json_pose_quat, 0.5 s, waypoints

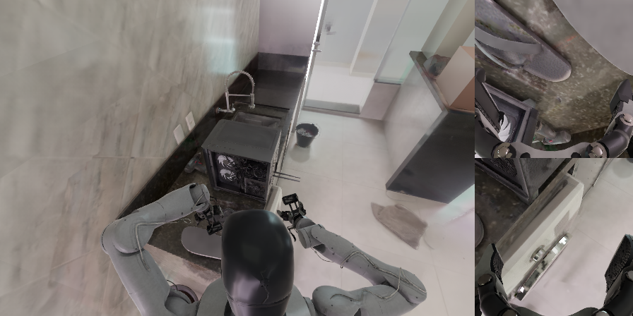R 467 -231 160, 85 17 -50, 23 -97 7, 115. L 432 176 147, 8 -12 -99, -34 93 -14, 121. Camera -79 19 1103, 70 0 -71, -4 -100 -4
{"right": {"position": [0.467, -0.231, 0.160], "rotation": [0.030, -0.859, -0.118, -0.497], "gripper": 0.115}, "left": {"position": [0.432, 0.176, 0.147], "rotation": [0.028, -0.178, 0.982, -0.064], "gripper": 0.121}}

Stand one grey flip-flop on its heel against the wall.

{"right": {"position": [0.461, -0.249, 0.177], "rotation": [0.032, -0.880, -0.055, -0.471], "gripper": 0.121}, "left": {"position": [0.474, 0.127, 0.107], "rotation": [0.035, 0.091, 0.994, 0.040]}}
